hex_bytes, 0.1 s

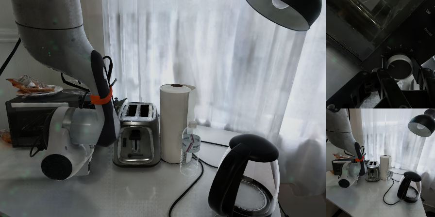R -271 370 703, -11 25 96, 71 -65 25, 38. Camera 440, 1 33 94, 100 -4 0

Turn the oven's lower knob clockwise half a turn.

8008008008077F8A86AD9
